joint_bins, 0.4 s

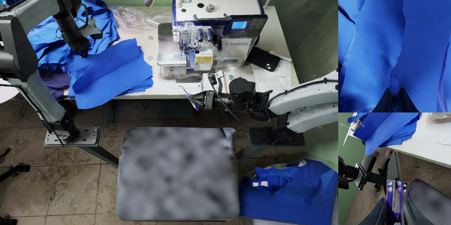R joints 69 76 14 41 -2 55, 119 -73 96, 29 89 -36, 43 -46 -78, 19. L joints -6 104 84 -72 0 43, 322 368 104, -4 1 -100, -75 -66 2, 8. Camera -218 8 748, 39 1 -92, 0 -100 -1

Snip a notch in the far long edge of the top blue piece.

84 61 123 43 87 75 0 136 145 118 156 128 131 0
